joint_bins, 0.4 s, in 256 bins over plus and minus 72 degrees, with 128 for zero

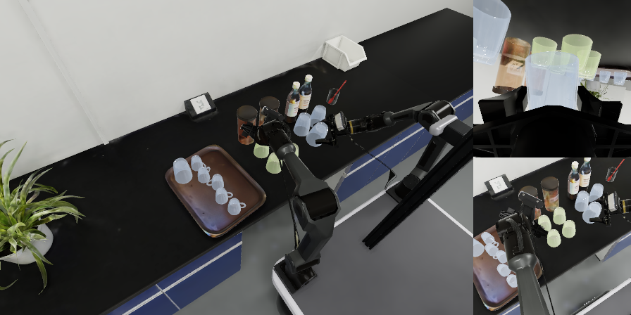R joints 3 102 -44 -70 -49 26, 388 -127 132, 57 73 -38, -82 54 -19, 68. L joints -11 92 -84 -9 51 48, 413 184 259, 56 -24 -79, 73 60 33, 79. Camera -121 618 1002, 53 -33 -78, -53 -85 0

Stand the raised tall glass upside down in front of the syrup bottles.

120 147 124 133 127 126 83 146 148 110 129 127 109 233
